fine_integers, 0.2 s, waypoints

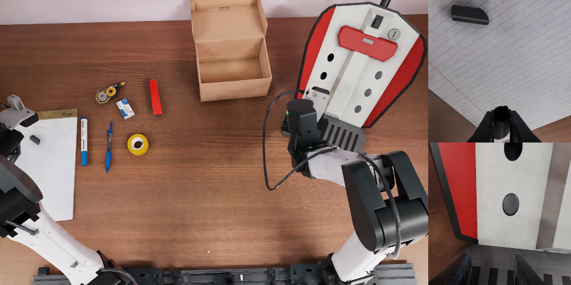R 422 -231 57, 76 -30 -57, -36 -93 1, 33. L 310 504 96, -13 3 -99, -47 -88 4, 12. Camera 18 25 913, 35 -1 -94, -3 -100 0
42233,-23060,5657,25941,-4775,13545,3288,30954,50437,9603,30349,-7614,-2079,1225

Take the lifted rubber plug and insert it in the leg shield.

40249,-19664,8819,25662,-5233,15328,3412,32201,46648,11047,29926,-6912,-719,516
